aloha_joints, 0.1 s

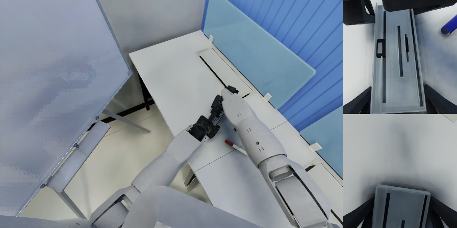R joints -37 -6 49 52 -82 -39 -53, 693 3 18, 33 -2 -94, -11 -99 -1, 64. L joints -1 5 -21 -86 5 38 -3, 574 35 19, 68 -23 -70, -32 -95 0, 61. Torso joints -206. Base. Head 22 60. Camera 132 80 817, 46 18 -87, 37 -93 0
[-0.024, 0.079, -0.365, -1.508, 0.094, 0.656, -0.048, 0.67, -0.640, -0.097, 0.859, 0.911, -1.433, -0.682, -0.921, 0.71, -0.206, 0.000, 0.000, 0.000, 0.388, 1.049]

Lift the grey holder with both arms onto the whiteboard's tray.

[-0.039, 0.065, -0.358, -1.556, 0.086, 0.681, -0.102, 0.22, -0.636, -0.113, 0.857, 0.980, -1.436, -0.703, -0.930, 0.25, -0.206, 0.000, 0.000, -0.001, 0.388, 1.049]
